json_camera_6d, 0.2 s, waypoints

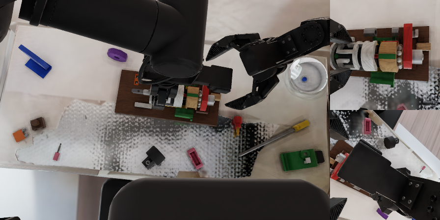R 107 -63 724, -59 29 75, -38 -92 6, 100. L -14 -43 802, -11 18 98, -12 97 -19, 48. Camera 855, 0 -21 -98
{"right": {"position": [0.107, -0.063, 0.724], "rotation": [-0.708, 0.253, -0.660, -0.383, -0.922, 0.057], "gripper": 0.100}, "left": {"position": [-0.014, -0.043, 0.802], "rotation": [0.987, 0.135, 0.087, -0.117, 0.975, -0.191], "gripper": 0.048}}

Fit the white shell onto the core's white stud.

{"right": {"position": [0.107, -0.063, 0.724], "rotation": [-0.707, 0.254, -0.660, -0.383, -0.922, 0.055], "gripper": 0.100}, "left": {"position": [-0.007, -0.043, 0.802], "rotation": [0.987, 0.135, 0.084, -0.117, 0.975, -0.190], "gripper": 0.003}}
